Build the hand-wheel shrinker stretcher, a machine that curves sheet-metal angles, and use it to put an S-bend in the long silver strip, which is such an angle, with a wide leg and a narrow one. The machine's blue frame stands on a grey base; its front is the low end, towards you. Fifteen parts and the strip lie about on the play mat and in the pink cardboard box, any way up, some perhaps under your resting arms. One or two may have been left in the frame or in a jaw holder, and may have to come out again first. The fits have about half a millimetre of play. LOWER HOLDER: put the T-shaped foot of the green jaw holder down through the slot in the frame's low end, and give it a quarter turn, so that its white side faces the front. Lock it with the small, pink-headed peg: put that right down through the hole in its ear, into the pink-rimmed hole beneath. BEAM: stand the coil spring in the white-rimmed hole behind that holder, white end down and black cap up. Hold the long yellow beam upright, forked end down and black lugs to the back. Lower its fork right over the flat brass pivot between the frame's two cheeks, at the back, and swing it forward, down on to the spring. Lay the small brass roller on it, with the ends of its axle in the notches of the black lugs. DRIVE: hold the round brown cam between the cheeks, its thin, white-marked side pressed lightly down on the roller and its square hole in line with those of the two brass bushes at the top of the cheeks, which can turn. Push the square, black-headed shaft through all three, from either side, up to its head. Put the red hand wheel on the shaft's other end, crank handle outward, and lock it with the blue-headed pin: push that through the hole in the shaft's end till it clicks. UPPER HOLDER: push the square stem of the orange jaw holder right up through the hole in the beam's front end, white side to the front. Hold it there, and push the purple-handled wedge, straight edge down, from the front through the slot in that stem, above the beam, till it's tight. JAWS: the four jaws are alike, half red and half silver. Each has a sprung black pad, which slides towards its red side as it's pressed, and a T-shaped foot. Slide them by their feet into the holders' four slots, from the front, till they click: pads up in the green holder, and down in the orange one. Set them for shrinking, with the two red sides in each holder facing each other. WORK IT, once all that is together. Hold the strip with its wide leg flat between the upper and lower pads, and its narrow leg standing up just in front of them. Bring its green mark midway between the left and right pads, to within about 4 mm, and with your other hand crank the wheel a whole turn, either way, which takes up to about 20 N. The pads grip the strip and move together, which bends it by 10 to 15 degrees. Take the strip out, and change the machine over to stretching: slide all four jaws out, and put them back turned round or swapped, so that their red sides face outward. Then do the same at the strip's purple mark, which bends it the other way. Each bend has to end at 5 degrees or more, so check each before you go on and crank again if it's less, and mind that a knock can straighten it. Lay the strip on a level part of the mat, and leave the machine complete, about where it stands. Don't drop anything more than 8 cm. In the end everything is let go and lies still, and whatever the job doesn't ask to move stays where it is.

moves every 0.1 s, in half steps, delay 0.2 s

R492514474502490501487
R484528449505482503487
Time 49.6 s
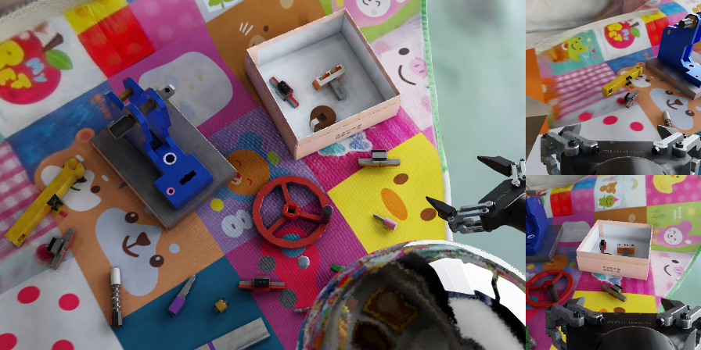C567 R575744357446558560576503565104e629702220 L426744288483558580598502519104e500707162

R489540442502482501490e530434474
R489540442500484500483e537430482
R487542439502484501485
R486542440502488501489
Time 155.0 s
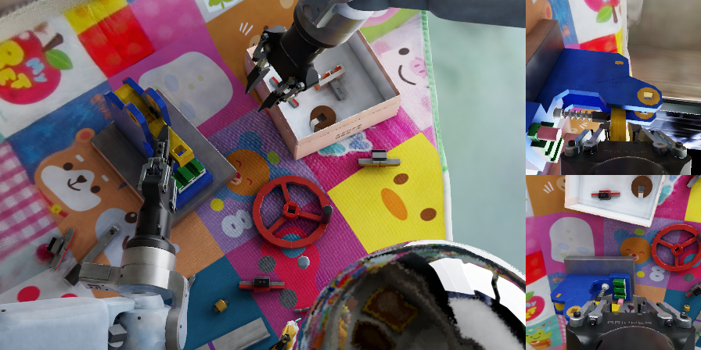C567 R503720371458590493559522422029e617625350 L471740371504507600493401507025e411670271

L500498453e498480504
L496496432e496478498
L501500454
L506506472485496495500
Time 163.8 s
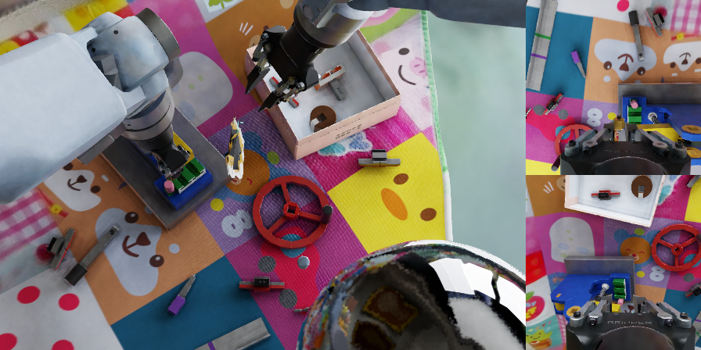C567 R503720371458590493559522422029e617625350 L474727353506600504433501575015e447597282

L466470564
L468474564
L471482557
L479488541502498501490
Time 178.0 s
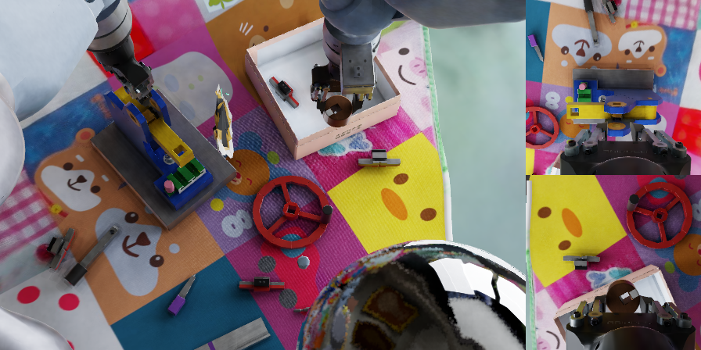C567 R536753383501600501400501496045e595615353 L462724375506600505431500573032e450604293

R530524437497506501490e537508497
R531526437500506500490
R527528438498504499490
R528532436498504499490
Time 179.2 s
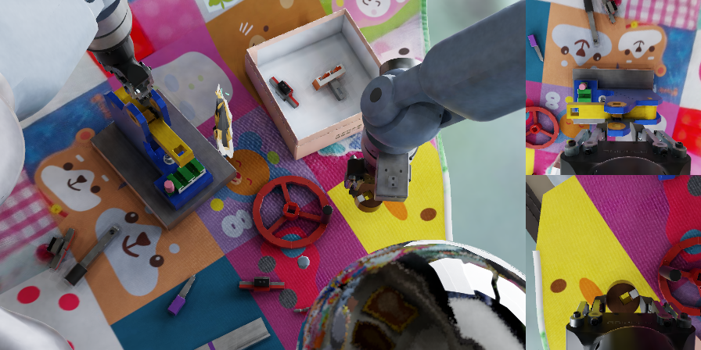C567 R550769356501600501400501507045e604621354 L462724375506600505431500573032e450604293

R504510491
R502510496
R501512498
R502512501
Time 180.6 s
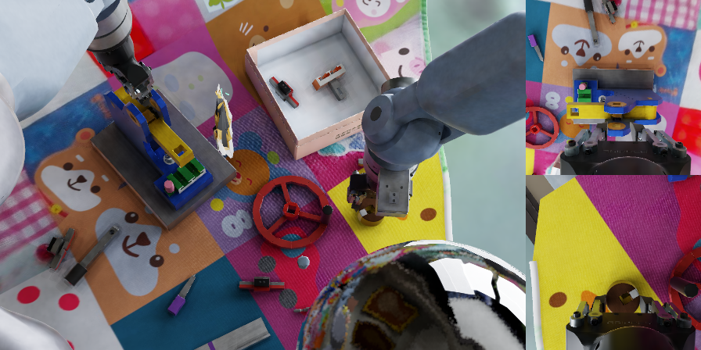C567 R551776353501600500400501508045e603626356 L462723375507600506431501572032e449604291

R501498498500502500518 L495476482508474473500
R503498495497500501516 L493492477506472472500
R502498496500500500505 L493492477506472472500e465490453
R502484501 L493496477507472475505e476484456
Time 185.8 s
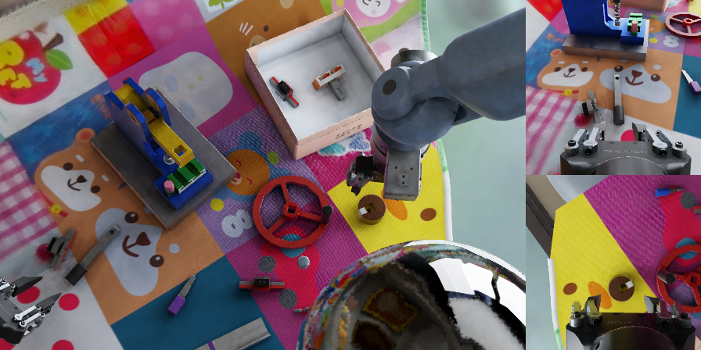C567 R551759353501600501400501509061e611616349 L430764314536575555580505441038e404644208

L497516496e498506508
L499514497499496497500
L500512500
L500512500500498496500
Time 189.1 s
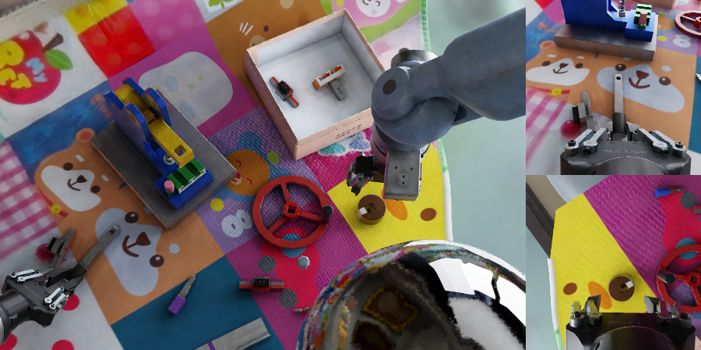C567 R551759353501600501400501509061e611616349 L436775323539573556582500443020e400646230

L499502497499500502481
hold
hold
L499502497
L499502497
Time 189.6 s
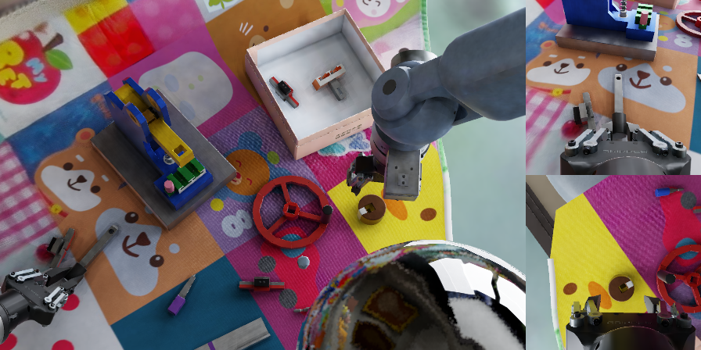C567 R551759353501600501400501509061e611616349 L436775323538574556582501443020e400645229

L499502497
L500502496
L500502496
hold
L499502497
L499502497
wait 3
L499496497
L499492497
L501478498
L504464502
L505434522504504497490
L506412540504510495490
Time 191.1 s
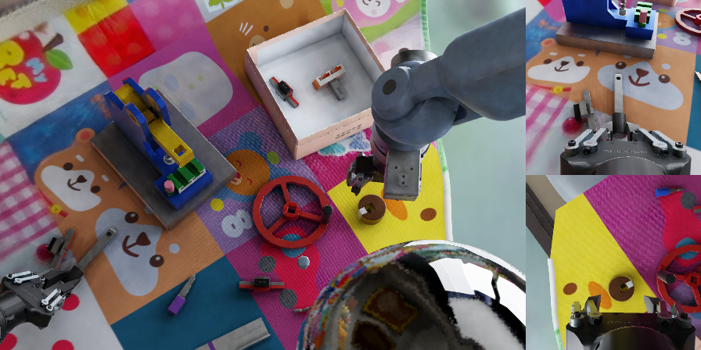C567 R551759353501600501400501509061e611616349 L435772322538575555582500443020e401644227

L502402558505510498490e503488479
L500404566507510499490e502492492
L504408572507510499490
L504412572505510498490
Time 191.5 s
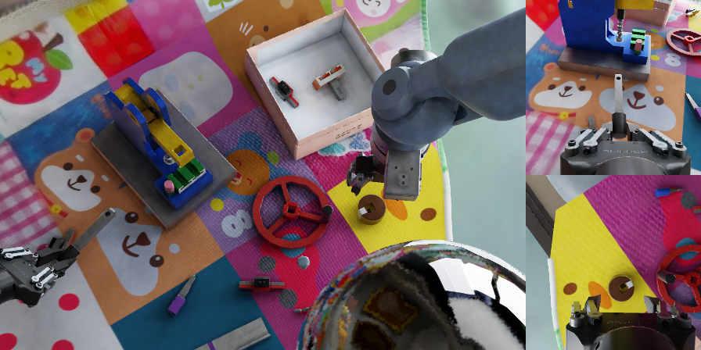C567 R551759353501600501400501509061e611616349 L437756329543574552578499437020e401640224

L509414575505512498490
L509418575505510498490e502484538
L521428578505510498490e502490547
L533438581505512498490
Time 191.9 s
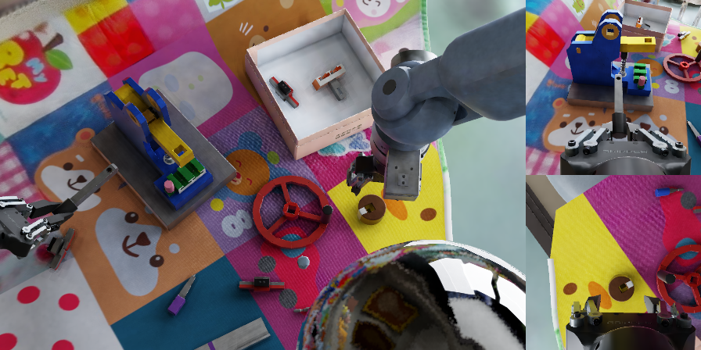C567 R551759353501600501400501509061e611616349 L438741342548573549573499431020e402636230

L525464551504508500490
L507484523
L500498504
L501496503
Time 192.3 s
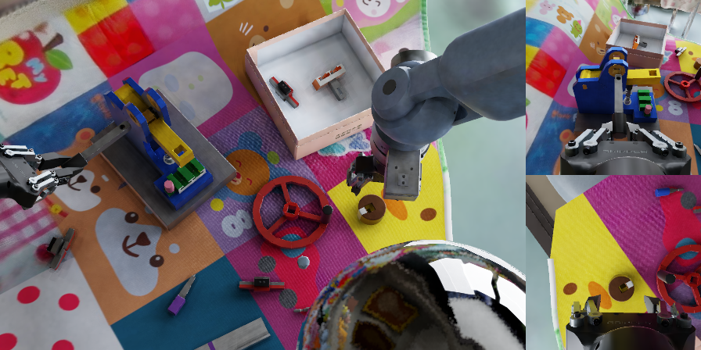C567 R551759353501600501400501509061e612616349 L442733352550571548569501427020e403634238

L501496503
L500496504
L500494504
L502494505
L503496504
L503496504
L503494504
L503494504
L503494504
R504502502489510506500 L503494504
R508506506479522512500 L503494504
R512508521479528512500 L503496504
R512508521477528511500 L503496504
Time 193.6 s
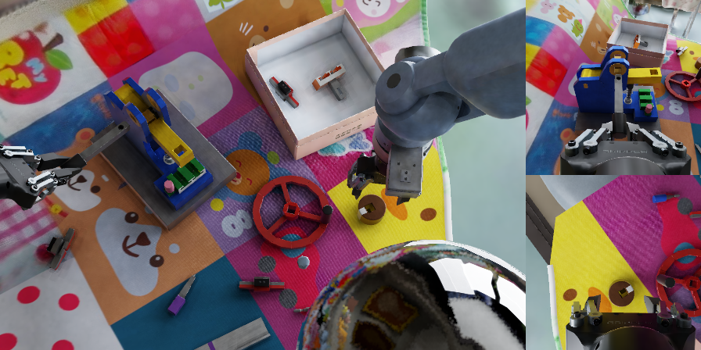C567 R552760352497600493401498515061e615618348 L442734352550571549569500428020e403634238

R514510522476528513500
R518512524477528511500
R519514522477528511500
R518514524477526511500
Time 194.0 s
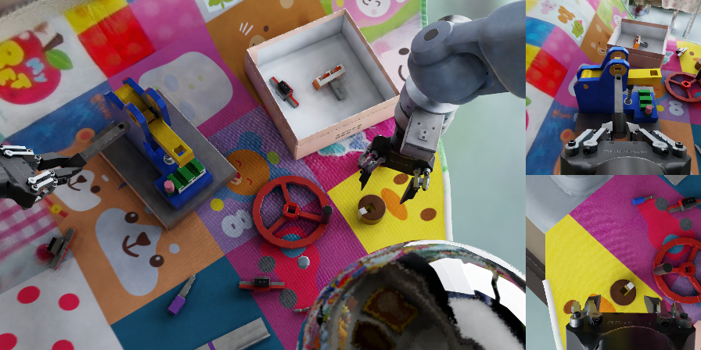C567 R554761354484596476406493535061e624624346 L442733352551571549569500428020e403634238

R522516524477528511500
R520516523477528511500
R519518520475526511500
R519518520477526511500
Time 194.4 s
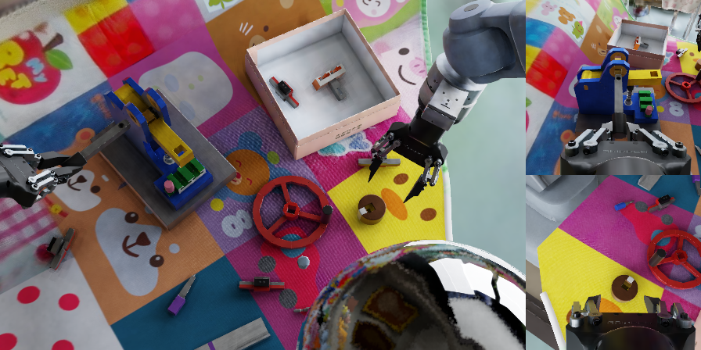C567 R556763356472589465414492550061e629630346 L442733352551571549569501428020e403634238

R515518520478526510500e520548500
R513516515479524508500e518548499
R506512511486516507500
R505512509491512505500
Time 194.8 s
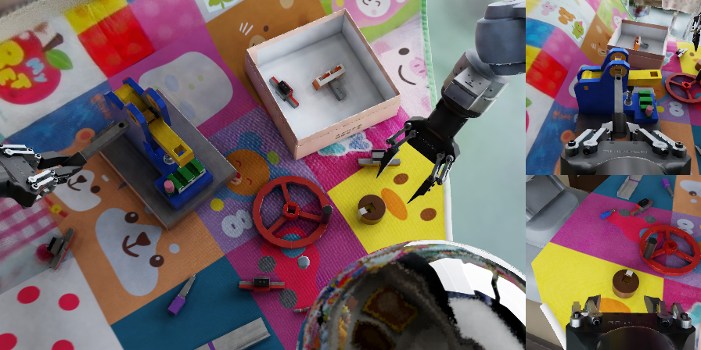C567 R559766358456578456426497568061e632639346 L442733352551571549569501428020e403634238

R500512504491512505500
R499514502489514506500
R502514501489512506500e513536495
R503510504495506502500e514526493
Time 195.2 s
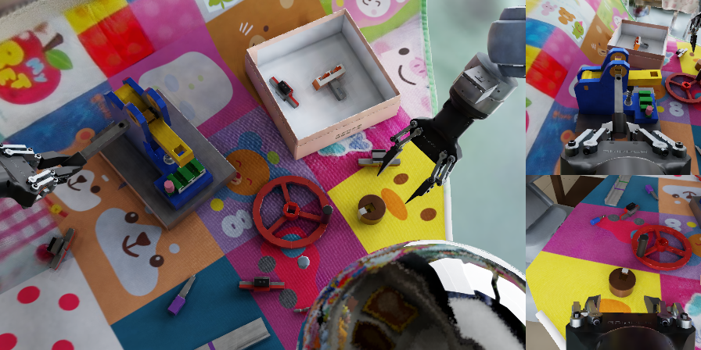C567 R558768359449572454433499574061e633644346 L442733352551571549569501428020e403634238

R502504505
R498500504
hold
hold
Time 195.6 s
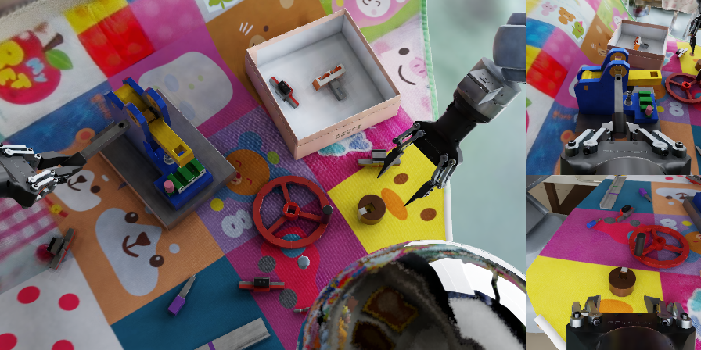C567 R559769359447571454435501576061e634647346 L442733352551571549569501428020e403634238

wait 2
R486504491
R474508481501498498500
R479506479
R482508483e505514498
R483512483e506518496
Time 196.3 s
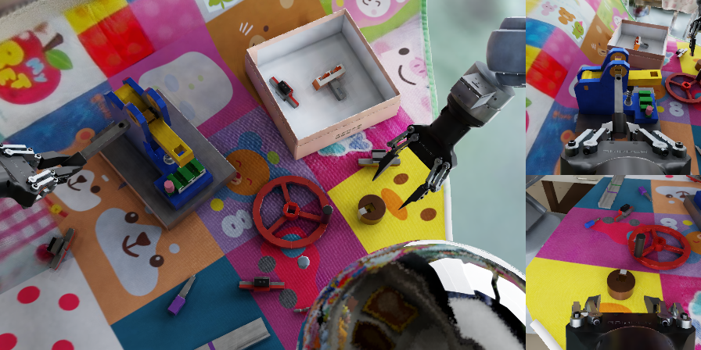C567 R555770357447571454434501575061e633647346 L442733352551571549569501428020e403634238

R481512480
R488508488
R492508489
R491508491
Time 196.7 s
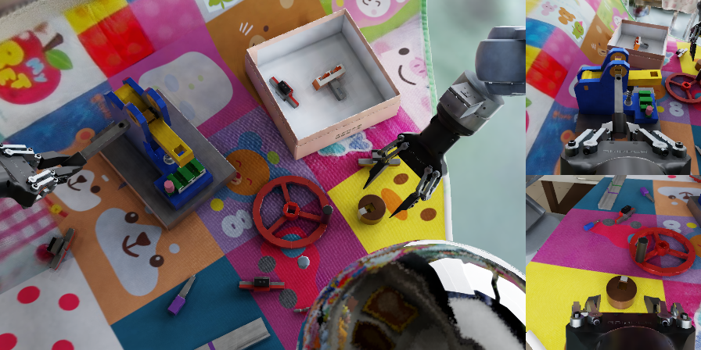C567 R553772354448571454434501576061e633649347 L442733352551571549569501428020e403634238

R492510489
R493508492e504514497
R493508492e506516496
R493508492
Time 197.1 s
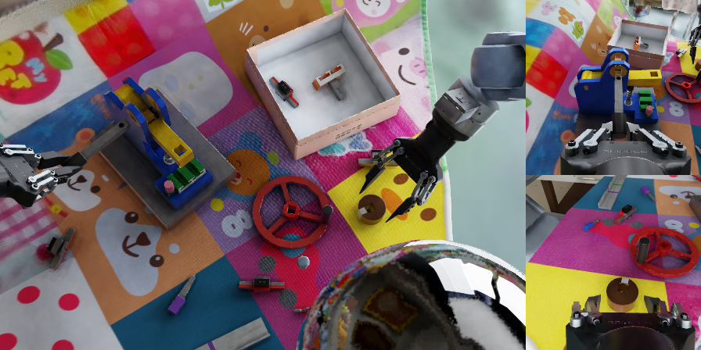C567 R551774353448572454434501575061e633650347 L442733352551571549569501428020e403634238

R496506494
R497504496
R496502498
hold
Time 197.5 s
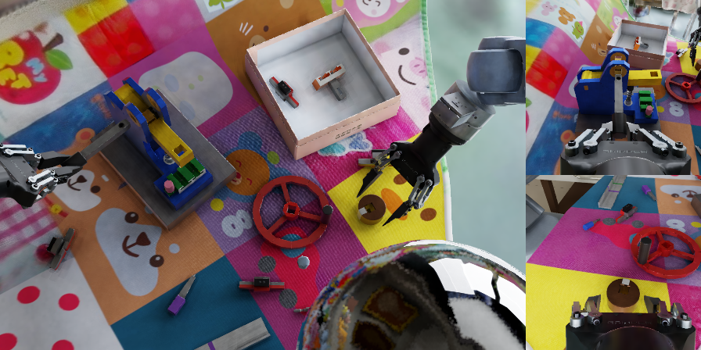C567 R551775352448571454434501576061e633652347 L442733352551571549569501428020e403634238

R498502499500498500460
R498500499500498500460
R500500500500500500460
R502500501500500500460
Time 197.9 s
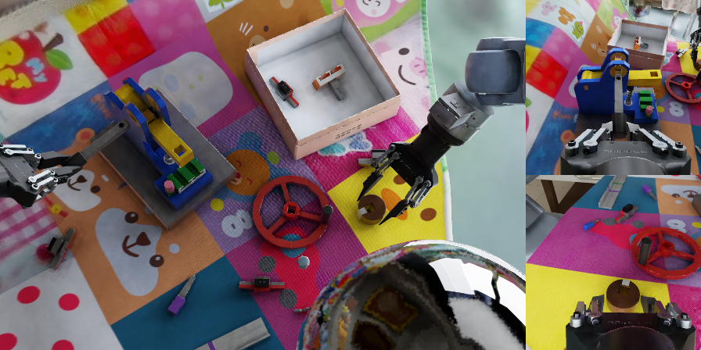C567 R550775352448571453434501575045e633652347 L442733352551571549569501428020e403634238

R500500500500500500460
R500500500500500500460
hold
hold
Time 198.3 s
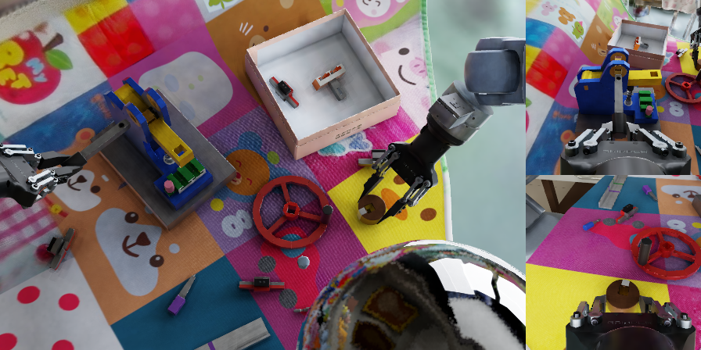C567 R550775352448571453434501575045e633652347 L442733352551571549569501428020e403634238

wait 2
R502494501
R502490501
R500476500
R499466497
R486448502511498496490
R475436506521494492490
R463438503528490491490
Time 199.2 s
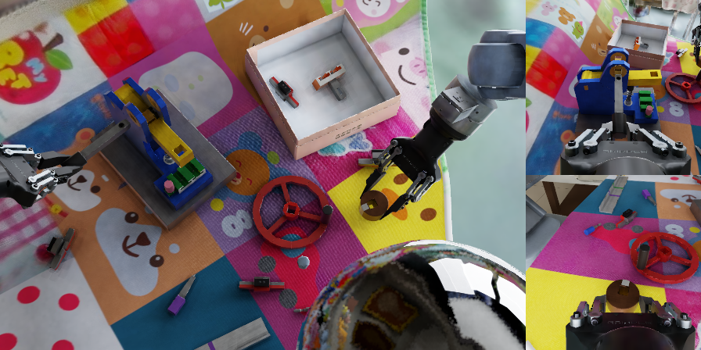C567 R551770353450574455434501575045e636649344 L442733352551571549569501428020e403634238

R467456500533490491490
R468464498533488491490e520486481
R468466498532488493490
R462464500533488495490
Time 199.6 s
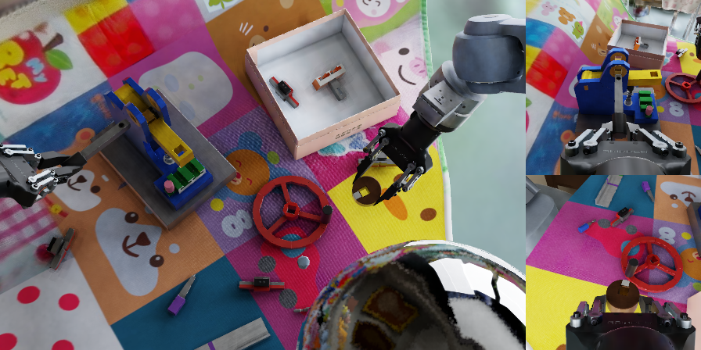C567 R546761355460587471429490569045e640643340 L442733352551571549569501428020e403634238

R465464499534486494490
R462466500534484494490
R460466501535484496490
R460468501534484498490
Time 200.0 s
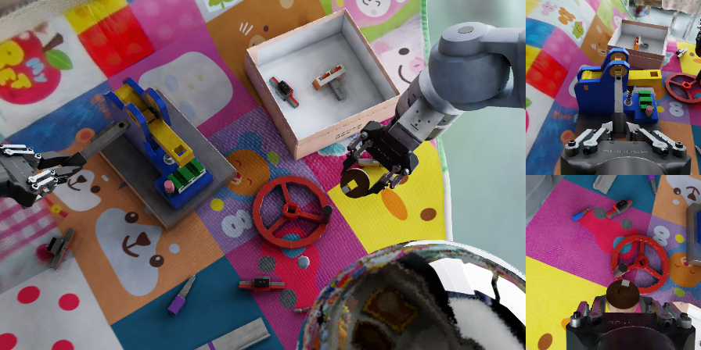C567 R540755357467594490422478559045e641640339 L442733352551571549569501428020e403634238

R461468499534482498490
R460468501533482500490
R458468500533482500490
R459468503533482500490
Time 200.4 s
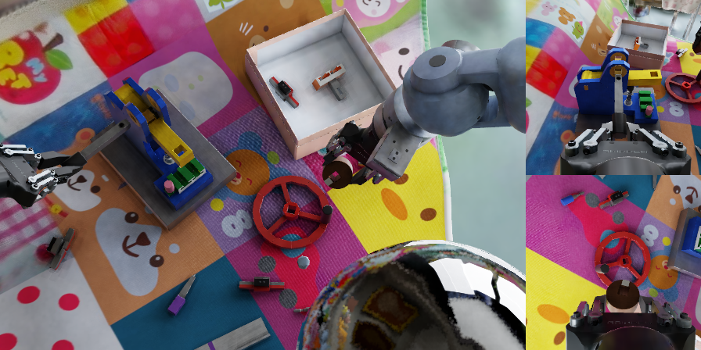C567 R533749359468594511416467543045e636635342 L442733352551571549569501428020e403634238

R457468502533480500490
R458470505530478501490
R459472503530478501490
R460474506530478501490
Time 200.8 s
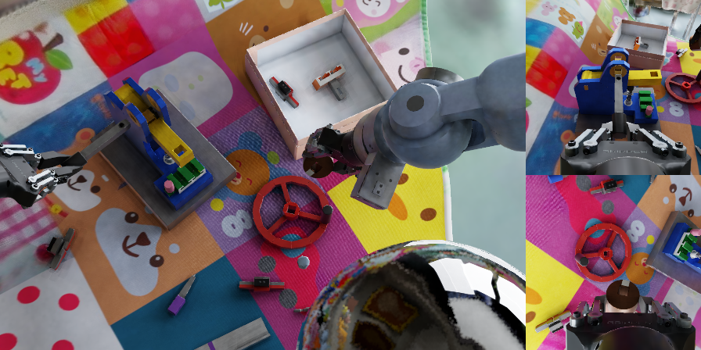C567 R524743361466589529411459522045e630631345 L442733352551571549569501428020e403634238

R460476501530476503490
R460476506530476503490
R463476505528478502490
R460476506528476502490e474496512
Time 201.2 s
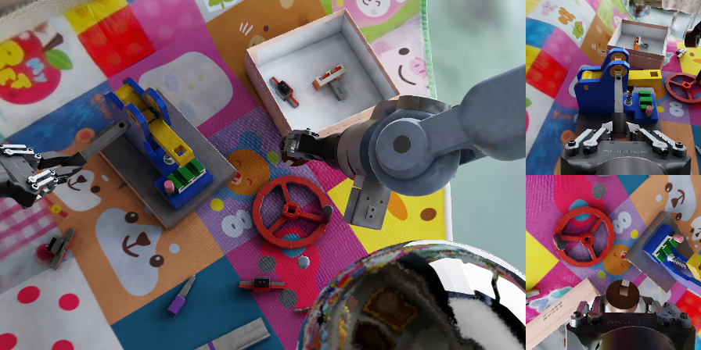C567 R517738363460582541410455501045e623628348 L442733352551571549569501428020e403634238

R460478506527474504490e482504511
R463482503525474503490
R463480505528474502490
R462480506525474503490
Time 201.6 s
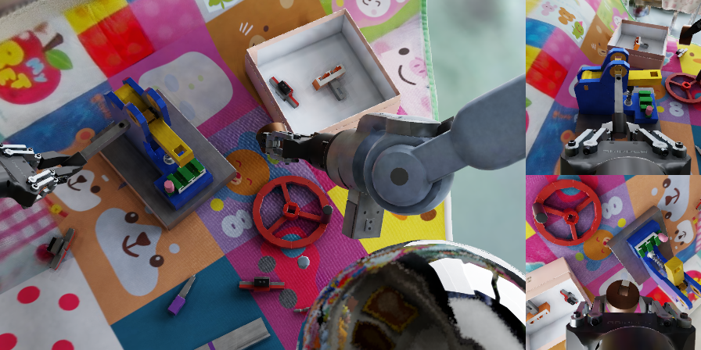C567 R508732365448570549414456473045e617626351 L442733352551571549569501428020e403634238

R464480507523472502490e507518503
R465480513525472503490e519526502
R466482515523476502490
R464484510523472502490
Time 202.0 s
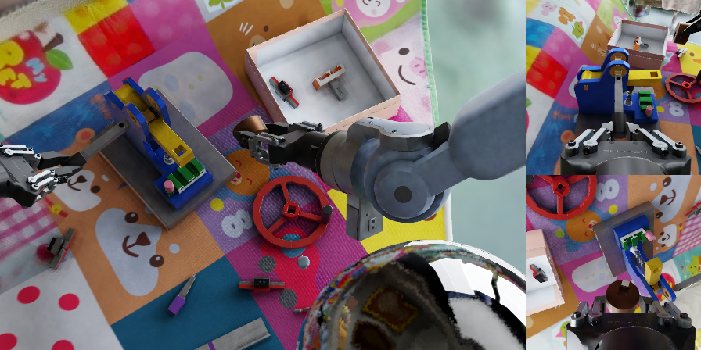C567 R499727366437559550424462448045e615626352 L442733352551571549569501428020e403634238

R464482512523470502490e509512500
R468486516522472499490e518518499
R467484518522472501490
R465484514522470501490
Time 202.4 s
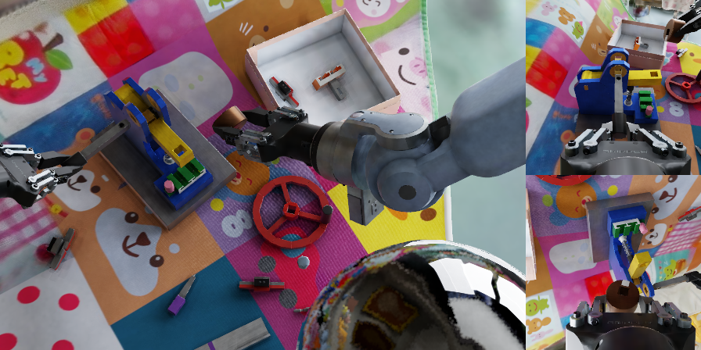C567 R492724367426551544438472427045e615627352 L442733352551571549569501428020e403634238

R470486517520472500490
R469486514521470499490
R470488517521470499490e496496500
R470488517519468498490e493496501
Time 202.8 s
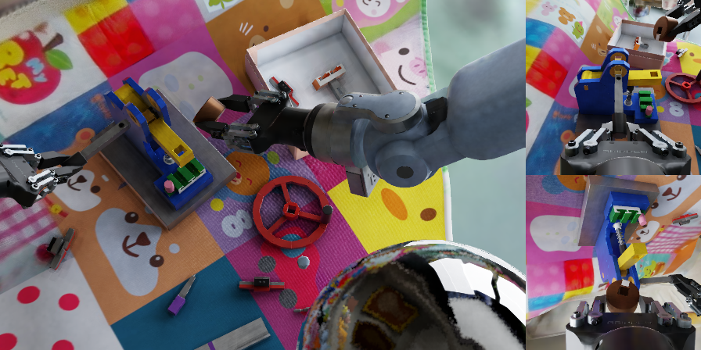C567 R485721368417545533456484411045e615627352 L442733352551571549569501428020e403634238

R470488517519470498490
R471486520520470496490
R473490516520468496490
R474490519520468496490
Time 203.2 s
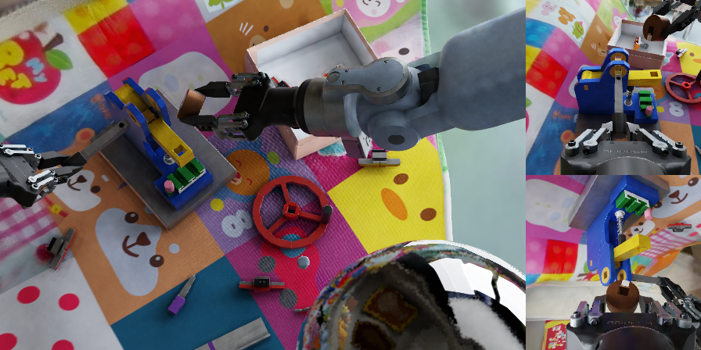C567 R478719369412544517479496402045e612625352 L442733352551571549569501428020e403634238

R474492519518468495490
R475490519516468494490
R475490519518470495490
R476492518519470493490
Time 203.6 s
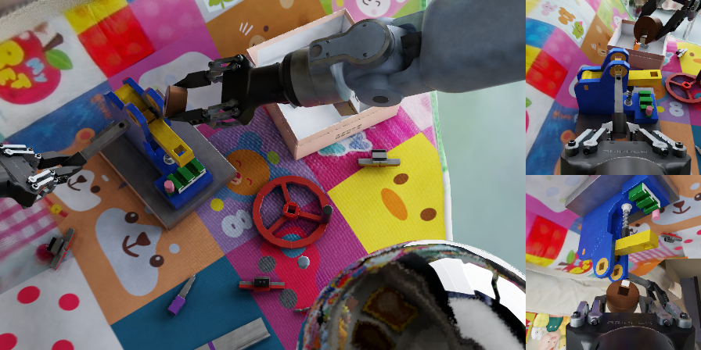C567 R473718370411546500504508400045e606622354 L442733352551571549569501428020e403634238

R476494513517468492490
R477494516517468492490
R476494518515468492490
R480496515516468490490
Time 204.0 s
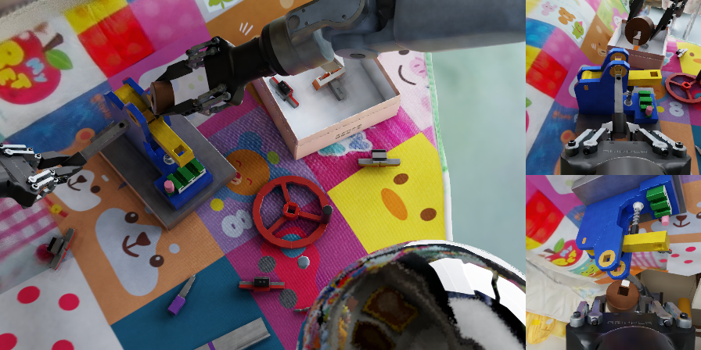C567 R469717370416552485528519406045e597620355 L442733352551571549569501428020e403634238

R480498515516468490490
R482500514516470490490
R482500516517470488490
R482504514511478492490
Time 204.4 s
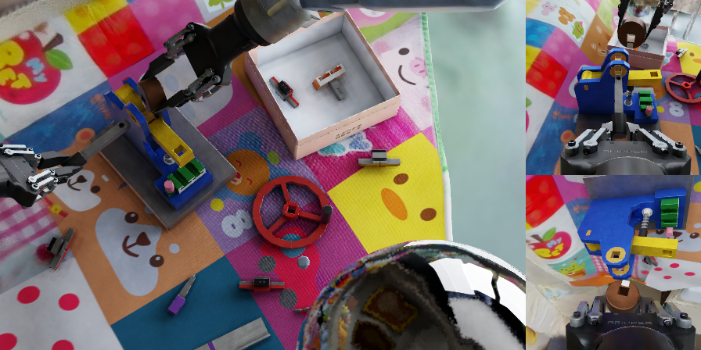C567 R466718371426561471552524418045e586620356 L442733352551571549569501428020e403634238

R483506512506488496490
R494512508504494497490
R493510506504494497490
R491510505504494497490
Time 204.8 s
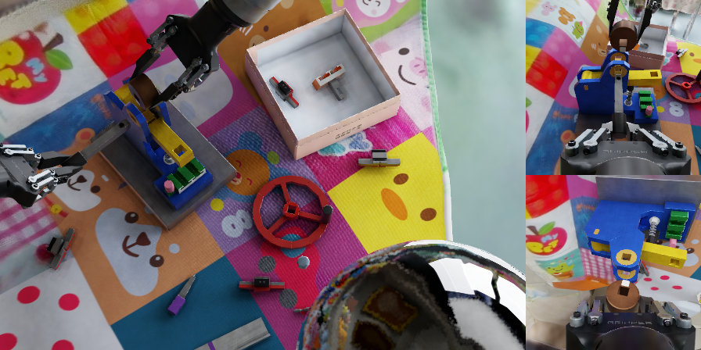C567 R464720373432566466562526426045e578621357 L442733352551571549569501428020e403634238

R491510505504492497490e492520507
R492506503504494497490e498520508
R493500506
R498498504
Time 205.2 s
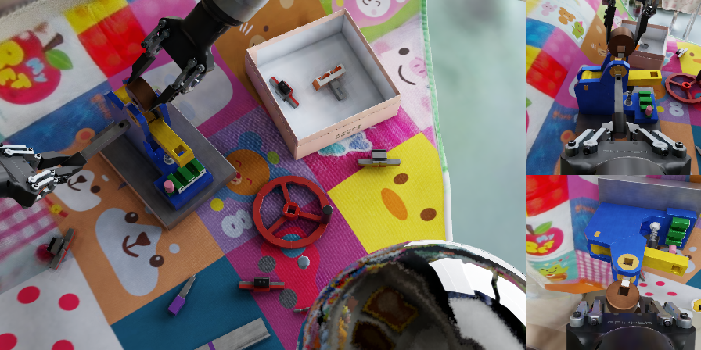C567 R462722373436568465566526430045e576623357 L442733352551571549569501428020e403634238

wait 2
R503500504
R505500503
R504502502
R502504501
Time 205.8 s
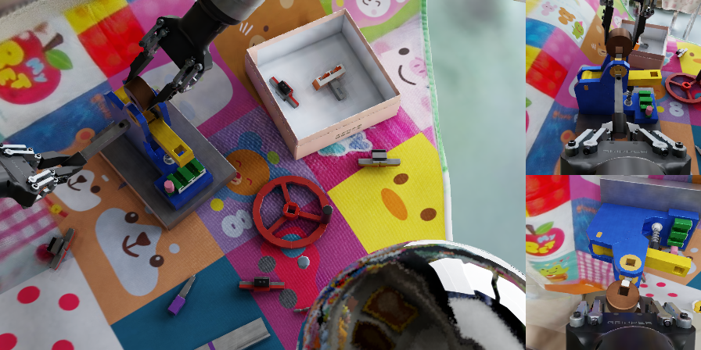C567 R462722373436568465566526430045e576624358 L442733352551571549569501428020e403634238

R500508500
R500512500
R499514502e508512506
R499510502e509512504
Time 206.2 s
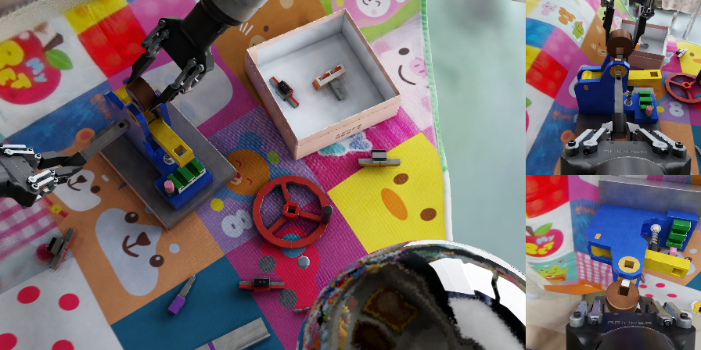C567 R463723373436568465566526430045e576625358 L442733352551571549569501428020e403634238

R498502504
R498498504
R498498504
hold
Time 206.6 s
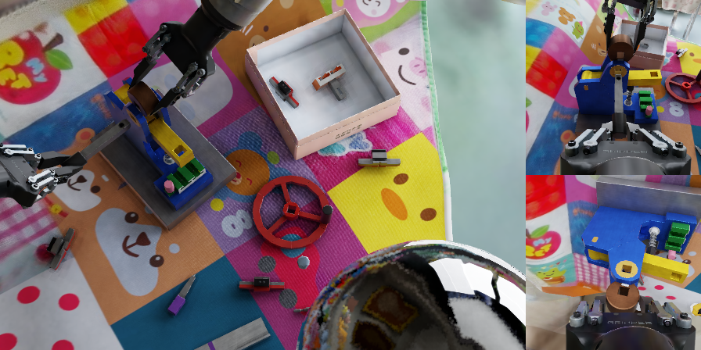C567 R463725373436568465566526430045e577627359 L442733352551571549569501428020e403634238

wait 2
R499508502
R499520502
R500516500
R500516500
R499516502
R500518500
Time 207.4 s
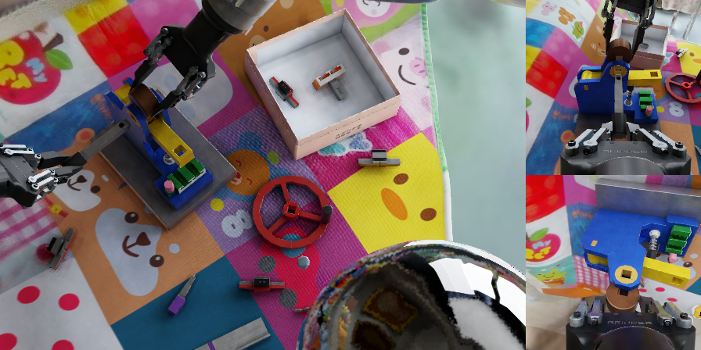C567 R463727373435568465566526429045e576628359 L442733352551571549569501428020e403634238

R500512500
R499510502e507512503
R499512502e506514505
R500512500
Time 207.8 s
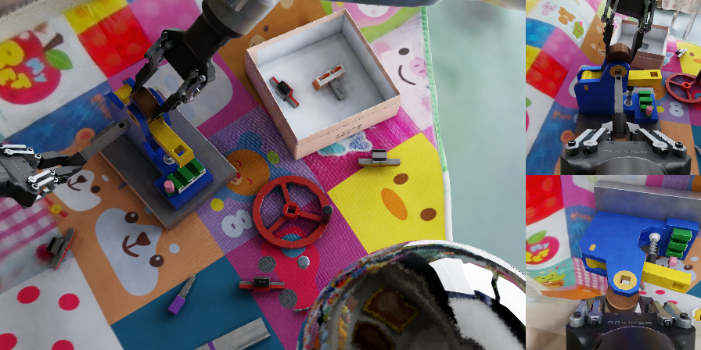C567 R463730373436568465566526430045e576630360 L442733352551571549569501428020e403634238

R500512500
R499506502
hold
hold
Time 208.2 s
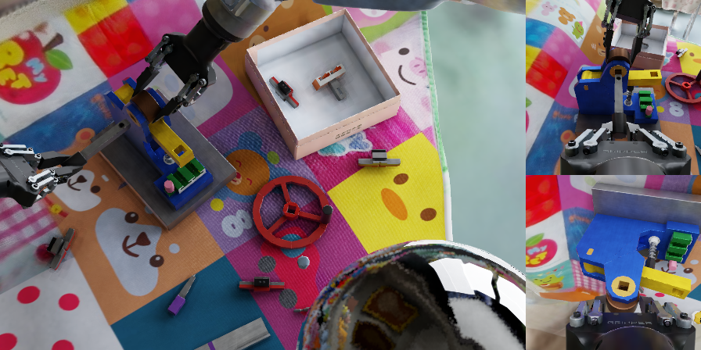C567 R463732373436568465566526429045e576632360 L442733352551571549569501428020e403634238

hold
L501500503
L504498506501502498490
L504498506
L500498504
L504498506
L507498510
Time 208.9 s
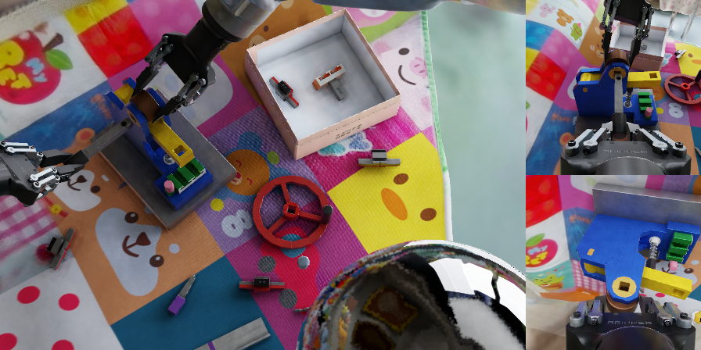C567 R463732373436568465566526429045e576632360 L443733353552570549568500427020e403634239

L505500509
L506500507
L507500508
L507500508
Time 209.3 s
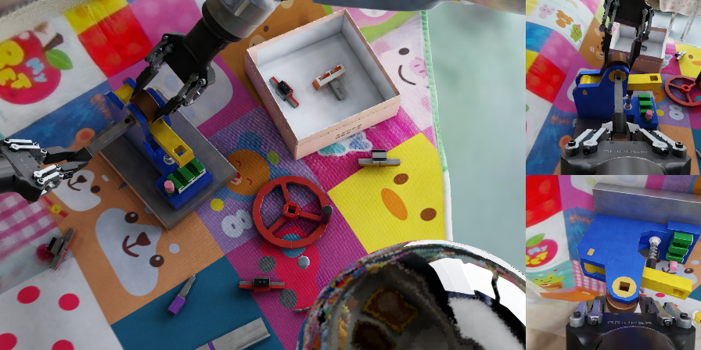C567 R463732373436568465566526429045e576632360 L444733354552570549568500427020e403634240

L505500504
hold
hold
hold
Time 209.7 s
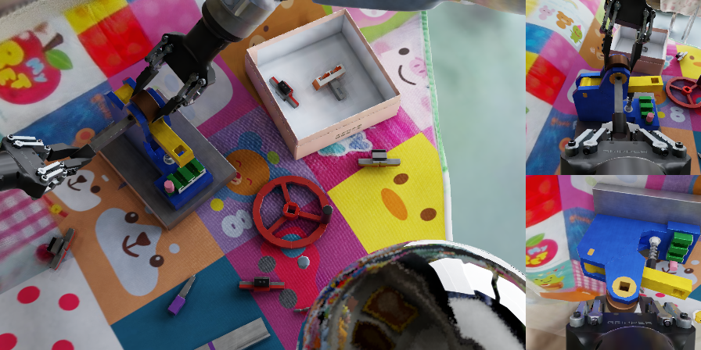C567 R463732373436568465566526429045e576632360 L445733355552570549569500427020e403634241

L503500504
L507500508
L509500509
L509500509
L506500507
L503500504
